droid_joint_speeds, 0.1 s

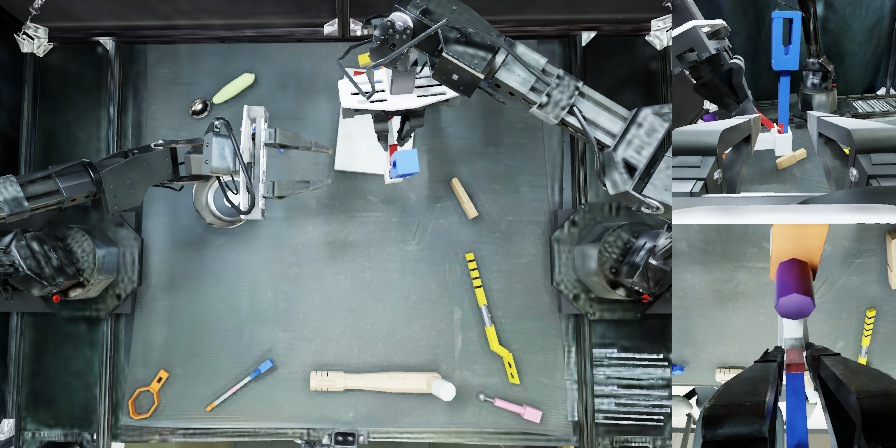R joints -33 22 -22 19 101 53, 171 -72 203, -36 0 -93, 10 -99 -4, 12. L joints 31 -2 46 -138 54 155, 129 25 236, -5 -100 1, -100 4 -6, 34. Camera 1 -7 855, 8 2 -100, 0 -100 -2

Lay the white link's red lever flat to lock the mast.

[0.04, -0.09, 0.23, -0.14, -0.27, -0.01, 0.88, 0.00, 0.00, 0.00, 0.00, 0.00, 0.00, 0.45]
